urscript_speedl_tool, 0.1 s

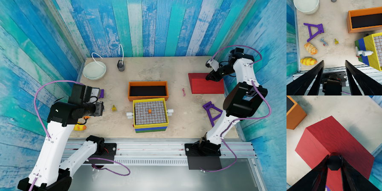R 410 692 527, -32 89 32, 73 2 69, 24. L -249 615 284, 5 88 47, 99 0 -11, 51. Camera 852, -2 87 49, 100 2 0

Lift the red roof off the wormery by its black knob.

speedl(in_tool([-0.055, 0.068, 0.065, 0.00, 0.00, 0.00]), a=5) # right
rq_move(255) # right
speedl(in_tool([0.000, 0.000, 0.000, 0.00, 0.00, 0.00]), a=5) # left
rq_move(114) # left
